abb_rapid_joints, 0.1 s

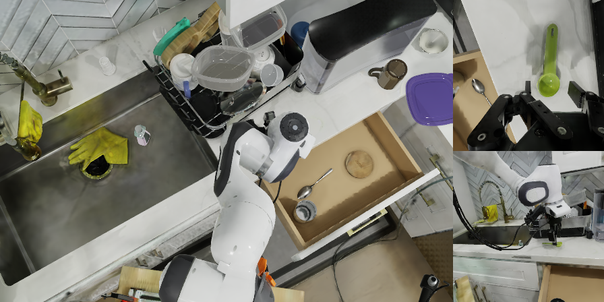R joints -24 5 10 -128 12 143 42, 568 -116 285, 18 9 -98, 89 40 20, 60. Camera 151 -42 1692, 25 4 -97, 15 -99 0
MoveAbsJ [-23.8,4.9,10.4,-128.0,12.4,143.3,42.5], vmax, fine, tool0;
g_MoveTo 60.3;

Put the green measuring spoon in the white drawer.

MoveAbsJ [-23.6,8.1,10.6,-127.3,13.0,146.2,41.2], vmax, fine, tool0;
